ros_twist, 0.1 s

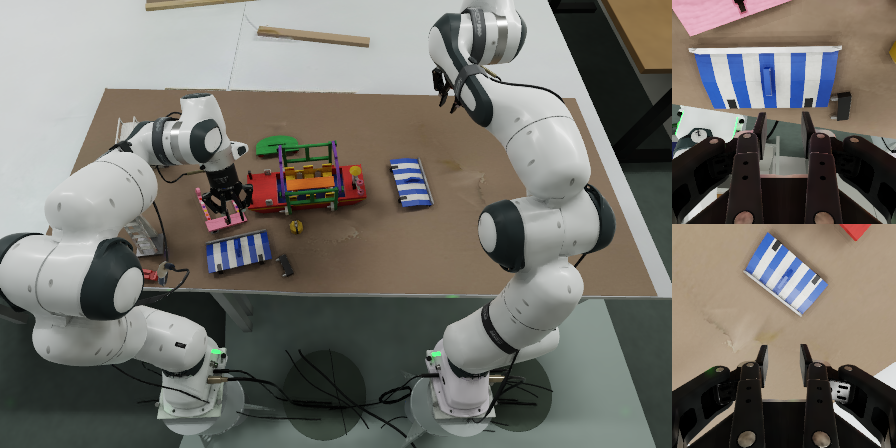R 591 -319 317, -1 0 -100, 68 74 -1, 33. L 340 258 133, -44 -12 -89, 25 -97 1, 32. Camera -189 -7 1126, 46 -1 -89, 0 -100 2

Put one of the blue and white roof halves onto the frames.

right_twist: {linear: {x: 0.000, y: 0.000, z: 0.000}, angular: {x: 0.00, y: 0.00, z: 0.00}}
right_gripper: {position: 0.032}
left_twist: {linear: {x: -0.031, y: 0.023, z: -0.092}, angular: {x: 0.00, y: 0.03, z: 0.02}}
left_gripper: {position: 0.032}
